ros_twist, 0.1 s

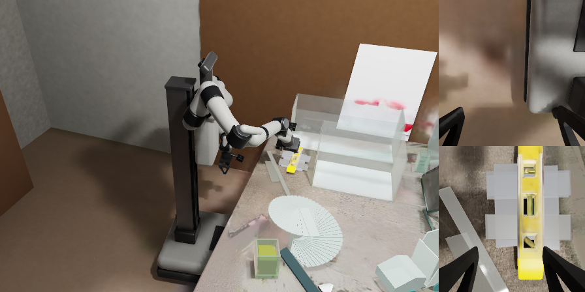R 441 20 107, 7 48 -87, 99 -15 0, 63. L 74 304 -278, 1 0 -100, 0 -100 0, 89. Base. Camera 431 -1647 1249, -17 81 -56, 98 20 0

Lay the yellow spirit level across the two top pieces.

finished: true
